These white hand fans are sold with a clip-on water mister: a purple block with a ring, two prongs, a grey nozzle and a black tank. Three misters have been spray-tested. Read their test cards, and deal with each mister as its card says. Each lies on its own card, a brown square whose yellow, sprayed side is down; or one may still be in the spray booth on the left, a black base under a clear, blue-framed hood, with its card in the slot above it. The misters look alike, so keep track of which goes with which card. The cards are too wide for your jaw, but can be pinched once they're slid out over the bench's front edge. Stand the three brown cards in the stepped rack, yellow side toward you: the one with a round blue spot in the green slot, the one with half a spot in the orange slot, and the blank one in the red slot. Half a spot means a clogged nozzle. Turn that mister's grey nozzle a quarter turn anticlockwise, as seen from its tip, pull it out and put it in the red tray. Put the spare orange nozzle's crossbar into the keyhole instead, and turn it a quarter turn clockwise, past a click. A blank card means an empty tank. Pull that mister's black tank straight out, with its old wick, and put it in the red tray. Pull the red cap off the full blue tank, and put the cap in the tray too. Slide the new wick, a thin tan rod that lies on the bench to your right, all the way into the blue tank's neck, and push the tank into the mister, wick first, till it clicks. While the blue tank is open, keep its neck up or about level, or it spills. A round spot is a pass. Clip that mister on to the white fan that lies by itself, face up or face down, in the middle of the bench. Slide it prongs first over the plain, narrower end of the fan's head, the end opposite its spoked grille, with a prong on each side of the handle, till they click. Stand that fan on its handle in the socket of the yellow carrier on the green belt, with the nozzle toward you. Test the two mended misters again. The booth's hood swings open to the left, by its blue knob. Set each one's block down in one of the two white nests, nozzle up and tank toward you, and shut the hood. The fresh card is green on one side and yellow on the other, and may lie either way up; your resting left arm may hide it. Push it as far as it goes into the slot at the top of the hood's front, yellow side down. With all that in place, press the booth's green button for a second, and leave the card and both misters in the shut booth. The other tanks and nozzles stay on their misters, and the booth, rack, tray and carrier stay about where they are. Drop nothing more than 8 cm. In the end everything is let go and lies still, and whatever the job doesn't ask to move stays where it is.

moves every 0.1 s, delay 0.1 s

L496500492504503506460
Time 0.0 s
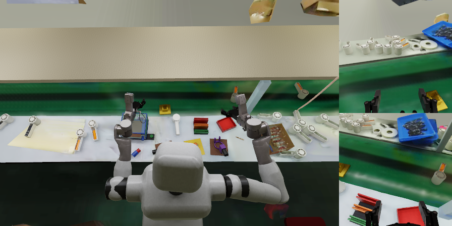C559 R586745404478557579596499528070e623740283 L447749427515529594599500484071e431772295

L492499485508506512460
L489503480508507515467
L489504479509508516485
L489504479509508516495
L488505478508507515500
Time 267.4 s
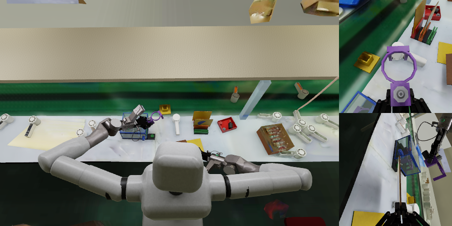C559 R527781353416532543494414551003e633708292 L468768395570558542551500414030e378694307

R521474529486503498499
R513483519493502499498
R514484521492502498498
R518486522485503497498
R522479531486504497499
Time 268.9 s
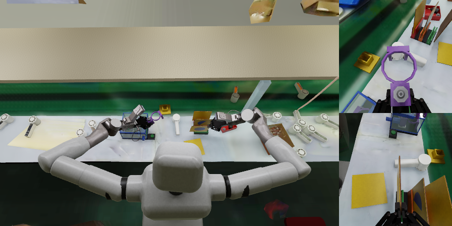C559 R558767385427568509498485599003e631706304 L468768395570558542551500414030e378694307

R511499519491503499499e491494523
R507499513495502499498e494493516
R505503510498501499498
R502505507498500500498
R501507505
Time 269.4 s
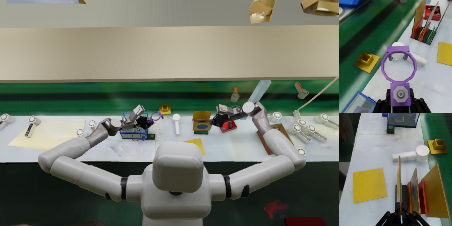C559 R563769391429570503501497600003e628705312 L468768395570558542551500414030e378694307

R501507505498500500498
R501507504
R501507504498500499498
R501506504
R500504504
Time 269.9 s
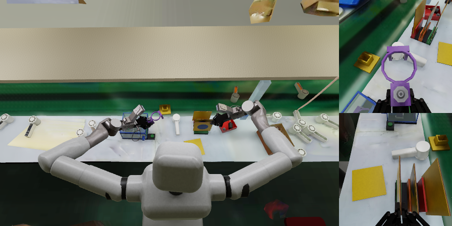C559 R564771393429571501501500600003e627705315 L468768395570558542551500414030e378694307

R499502501
Re499494502
Re499494502
R500499502
R499498503
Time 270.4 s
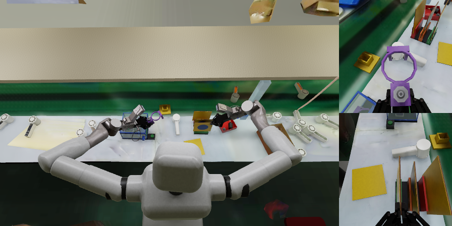C559 R564773393429571500501501600003e626704317 L468768395570558542551500414030e378694307

R499499502
R499499502
R499499502
R499499502
R499499501
R499499501
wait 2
R499501502
R499502502
R499503502
R500504502
R500505501
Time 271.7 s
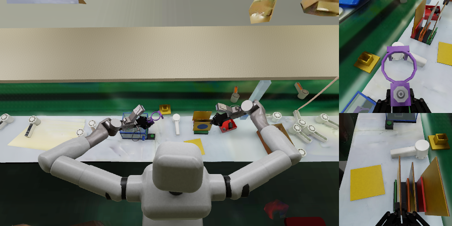C559 R563773394429571501501500600003e626704317 L468768395570558542551500414030e378694307

R500506500
R500506500
R500506500
R500507500
R500509500e498495504
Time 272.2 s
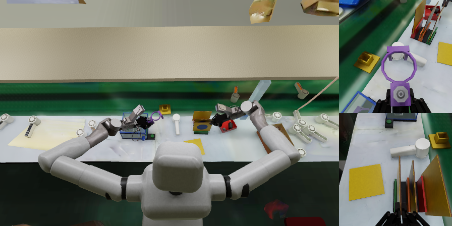C559 R563775394429571500501500600003e625705318 L468768395570558542551500414030e378694307

R500509500e498495504
R501504500
hold
hold
hold
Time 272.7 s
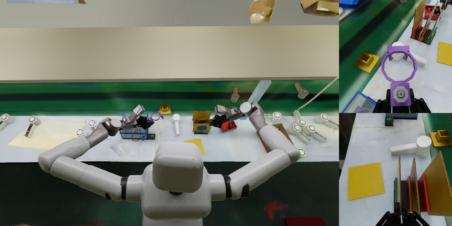C559 R563778394429571500501501600003e625704319 L468768395570558542551500414030e378694307

hold
R500503501
R500506501
R500506500
R501505499
R501504499
R500503500
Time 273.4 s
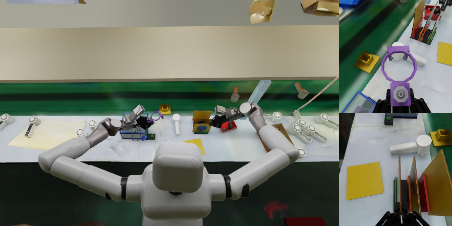C559 R563779394429571501501500600003e625704320 L468768395570558542551500414030e378694307

R500502500
hold
hold
hold
R500501499500500500515
R500501499500500500514
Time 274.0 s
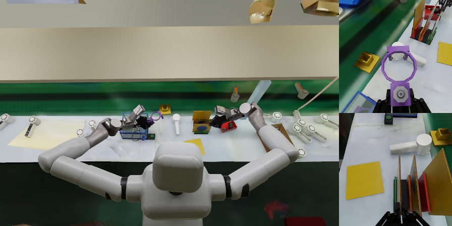C559 R563780394429571501501500600005e625704320 L468768395570558542551500414030e378694307

R500500499500500500511
hold
hold
hold
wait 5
R509486500500500500532
